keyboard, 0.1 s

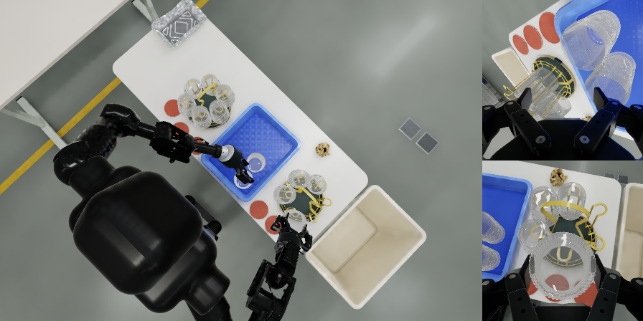R 194 1110 -63, 34 79 52, 84 0 -55, 69. L 36 1220 113, 54 75 -38, -21 55 81, 87. Camera 1388, 0 99 13, 100 0 0

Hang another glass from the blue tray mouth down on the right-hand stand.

R> x14 L> d1 f12 w11 i7 e2 j1
